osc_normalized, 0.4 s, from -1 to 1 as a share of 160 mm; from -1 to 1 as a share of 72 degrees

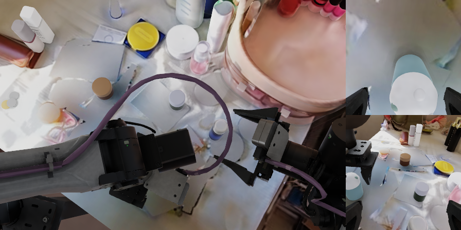R 238 -104 161, 20 95 -25, 98 -18 10, 87. L 142 43 70, -1 -4 -100, -99 16 0, 74. Camera 112 -25 704, 25 6 -97, 23 -97 0

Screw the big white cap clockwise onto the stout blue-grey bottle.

[0.000, 0.000, 0.000, 0.000, 0.000, 0.000, -0.96, -0.057, 0.093, 0.416, -0.007, -0.002, 0.000, -0.68]
